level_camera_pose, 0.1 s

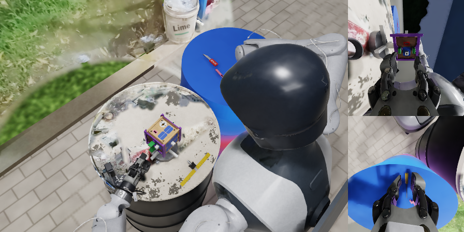R 332 1152 795, 6 95 -30, -98 0 -21, 25. L -113 1063 449, 43 -1 90, -1 -100 0, 42. Camera 1192, 0 86 52, 100 0 0
R583788449506595470402500479025 L472766362543499590499400500042

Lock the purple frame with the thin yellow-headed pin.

R583790449506595470402500479025 L472766362543499590500400500042
